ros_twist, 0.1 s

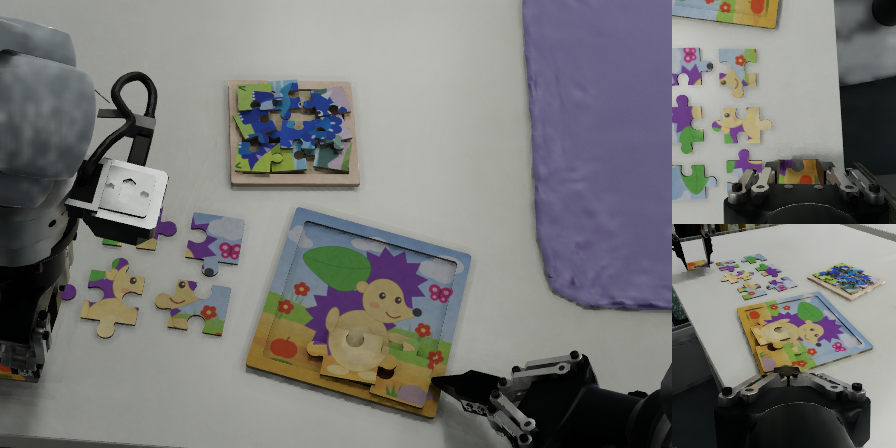R 376 -1 13, 50 65 -57, 80 -60 0, 0. L 401 297 25, -2 4 -100, -98 18 3, 39. Camera 6 195 851, 52 -13 -85, -7 -99 11

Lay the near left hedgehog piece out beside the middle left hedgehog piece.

right_twist: {linear: {x: 0.000, y: 0.000, z: 0.000}, angular: {x: 0.00, y: 0.00, z: 0.00}}
right_gripper: {position: 0.000}
left_twist: {linear: {x: 0.001, y: 0.020, z: -0.023}, angular: {x: 0.00, y: 0.00, z: 0.00}}
left_gripper: {position: 0.032}
